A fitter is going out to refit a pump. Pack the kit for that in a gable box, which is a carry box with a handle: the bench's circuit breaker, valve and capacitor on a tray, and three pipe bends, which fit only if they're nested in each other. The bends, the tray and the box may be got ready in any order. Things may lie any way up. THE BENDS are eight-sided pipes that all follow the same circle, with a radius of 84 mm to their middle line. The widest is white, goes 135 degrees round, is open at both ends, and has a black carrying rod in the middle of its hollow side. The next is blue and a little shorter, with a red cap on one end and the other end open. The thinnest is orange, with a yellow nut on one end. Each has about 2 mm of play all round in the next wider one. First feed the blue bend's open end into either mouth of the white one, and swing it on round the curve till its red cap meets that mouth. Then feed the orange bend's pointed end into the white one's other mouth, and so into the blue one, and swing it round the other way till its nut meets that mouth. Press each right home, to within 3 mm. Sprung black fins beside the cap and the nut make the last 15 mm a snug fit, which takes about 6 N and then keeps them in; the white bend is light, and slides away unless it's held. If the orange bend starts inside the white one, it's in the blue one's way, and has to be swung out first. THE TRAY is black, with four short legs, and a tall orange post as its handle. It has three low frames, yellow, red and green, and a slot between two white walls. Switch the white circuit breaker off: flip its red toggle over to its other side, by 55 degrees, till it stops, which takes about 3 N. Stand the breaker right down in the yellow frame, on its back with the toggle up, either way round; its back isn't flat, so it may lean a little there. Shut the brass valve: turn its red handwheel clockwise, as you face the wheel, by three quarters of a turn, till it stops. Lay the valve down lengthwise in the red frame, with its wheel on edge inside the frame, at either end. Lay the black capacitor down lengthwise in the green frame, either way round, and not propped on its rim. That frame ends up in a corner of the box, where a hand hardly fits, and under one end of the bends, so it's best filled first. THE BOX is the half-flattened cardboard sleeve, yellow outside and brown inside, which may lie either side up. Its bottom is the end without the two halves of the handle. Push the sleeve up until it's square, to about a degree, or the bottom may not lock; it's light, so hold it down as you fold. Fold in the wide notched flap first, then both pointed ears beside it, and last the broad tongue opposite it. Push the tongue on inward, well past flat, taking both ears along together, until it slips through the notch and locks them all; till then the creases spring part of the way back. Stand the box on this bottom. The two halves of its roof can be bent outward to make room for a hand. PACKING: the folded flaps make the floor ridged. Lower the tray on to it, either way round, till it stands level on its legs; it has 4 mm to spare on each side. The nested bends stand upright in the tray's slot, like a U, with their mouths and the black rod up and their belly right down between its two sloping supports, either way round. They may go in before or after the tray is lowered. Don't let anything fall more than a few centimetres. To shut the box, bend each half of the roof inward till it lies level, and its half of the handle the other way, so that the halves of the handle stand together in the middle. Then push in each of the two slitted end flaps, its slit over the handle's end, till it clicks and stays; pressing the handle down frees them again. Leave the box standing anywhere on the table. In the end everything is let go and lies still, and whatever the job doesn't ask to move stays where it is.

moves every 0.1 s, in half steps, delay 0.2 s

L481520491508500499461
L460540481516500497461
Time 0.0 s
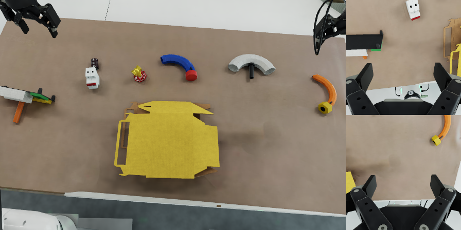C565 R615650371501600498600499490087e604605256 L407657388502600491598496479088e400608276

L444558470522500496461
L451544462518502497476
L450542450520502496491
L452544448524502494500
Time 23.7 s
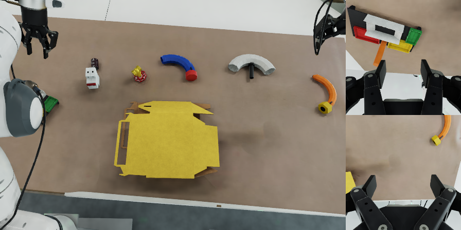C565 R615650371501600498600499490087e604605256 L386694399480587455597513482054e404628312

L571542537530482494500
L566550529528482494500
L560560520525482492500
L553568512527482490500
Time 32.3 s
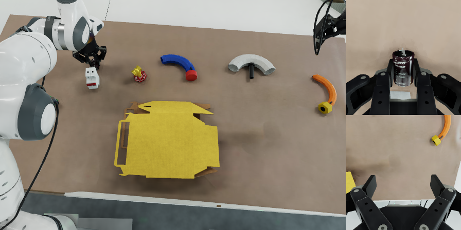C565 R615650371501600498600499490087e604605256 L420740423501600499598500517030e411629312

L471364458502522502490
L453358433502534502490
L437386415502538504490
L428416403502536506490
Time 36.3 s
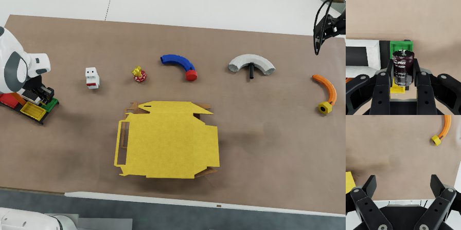C565 R615650371501600498600499490087e604605256 L383728374502600498591497459030e396606269

L493506492502508504490
L494504494502506504490
L494502494502506504490
L494502494502506504490
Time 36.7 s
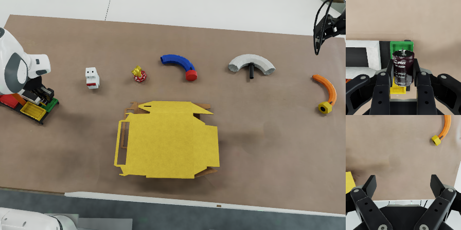C565 R615650371501600498600499490087e604605256 L383728374502600498590498457030e396606269

L494502494502506504490
L494502494502506504490
L494502494502506504490
L496500494502504504490
L500500496
L502496496
L502496498
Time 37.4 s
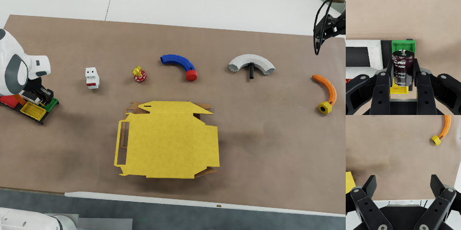C565 R615650371501600498600499490087e604605256 L382729374500600498590499456030e396606269

L504494498
L504494498
L504494498
L504494498
L504494498
L504494498
L504494496
L504494496
L502494496
L502494496
L502494496
L502496496
L502498496
L502502496
L502504496
L502506496
L502508496
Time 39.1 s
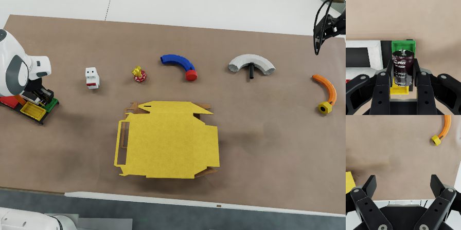C565 R615650371501600498600499490087e604605256 L382729374500600499589500455030e396606269

L502510498
L502512498
L500514500
L500518500
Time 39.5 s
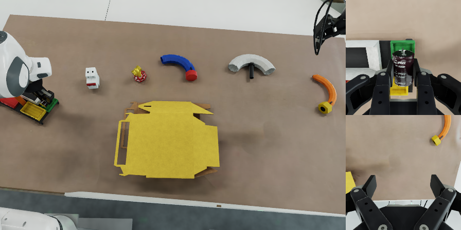C565 R615650371501600498600499490087e604605256 L383730373500600499589500455030e396606269

L500520502
L500524502
L500522504
L498518506
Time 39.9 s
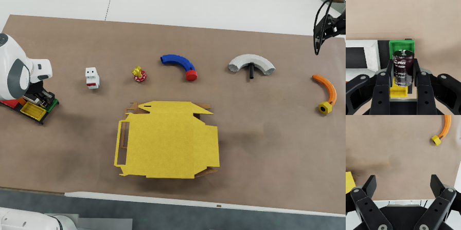C565 R615650371501600498600499490087e604605256 L383732372500600500589500455030e396606269

L498514506
L499514508
L499514508
L499514508
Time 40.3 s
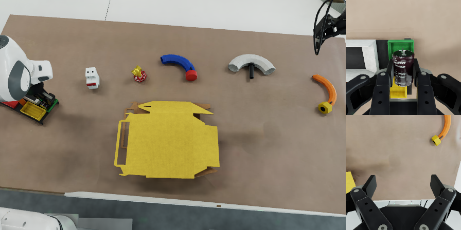C565 R615650371501600498600499490087e604605256 L383732372500600500589500455030e396606269

L499514508
L499514508
L499512508
L501510508
L501504508
L501500508
L501498508
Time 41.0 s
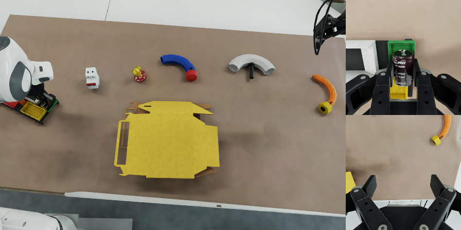C565 R615650371501600498600499490087e604605256 L382734372499600499589500455030e396607271

L501498508
L501498508
L501498508
L502498506
L502500504
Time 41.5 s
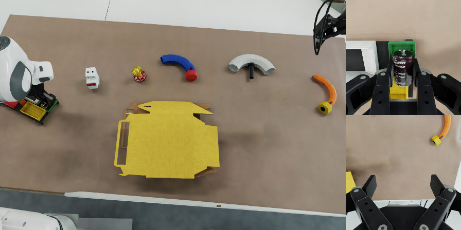C565 R615650371501600498600499490087e604605256 L382734372499600499589500455030e396607271

hold
L504500500
L504500498
L504498498
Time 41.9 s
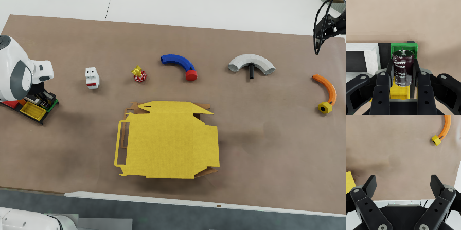C565 R615650371501600498600499490087e604605256 L382734373499600500589501455030e396607272

L504498498
L504498498
L504498498
L504500498500500498514
L504500496500500498511
L504500496500500498511
L504500496500500498507
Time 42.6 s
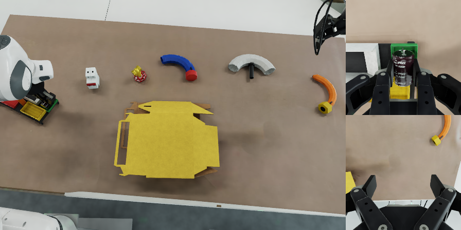C565 R615650371501600498600499490087e604605256 L382734373499600500589501455032e396607272

L504500496
L504500496
L504500496
L502500496
L502500496
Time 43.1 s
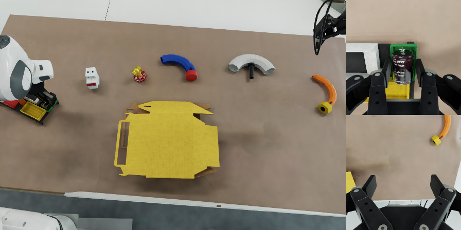C565 R615650371501600498600499490087e604605256 L382734374500600500590500455041e396607272

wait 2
L502468496
L502438496
L506408500504512504500
L512384499511520507500
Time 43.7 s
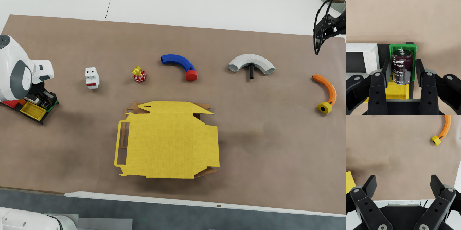C565 R615650371501600498600499490087e604605256 L383733373500600499590500456041e396607271

L522378498515532513529
L528378494517540519529
L536384493520544523529
L540390495520546525517
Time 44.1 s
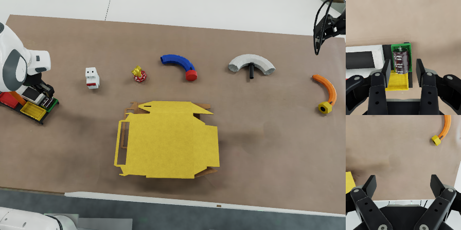C565 R615650371501600498600499490087e604605256 L385722376500600502586502449041e395606265

L550402496518546527505
L556414498518546529500
L564432501516546529500
L569446505516544531500
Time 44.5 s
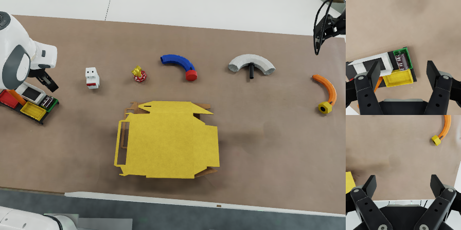C565 R615650371501600498600499490087e604605256 L393706378493599513572514432070e395605254

L548464500512532525500
L551472506514532525500
L555474512514534527500
L543478513514528523500
